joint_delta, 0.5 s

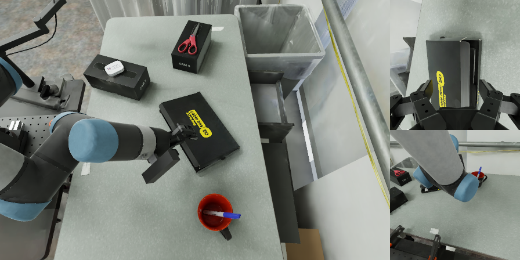R joints -210 -67 130 -176 -59 40, 580 -39 96, 55 27 -79, -71 -34 -61, 70. Camera 597 -280 659, 3 45 -89, 100 -7 -1

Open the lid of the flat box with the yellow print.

R527560470453490528500
